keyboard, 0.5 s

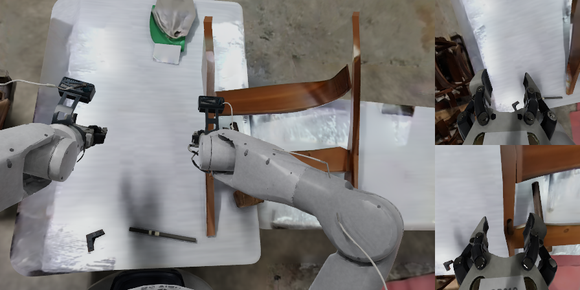R 127 841 386, 0 83 56, 100 -2 2, 77. L -183 746 341, 10 79 60, 98 1 -18, 70. Camera 1002, 16 91 39, 98 -18 0

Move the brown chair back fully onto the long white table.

R> d3 f41 w26 j1 x20
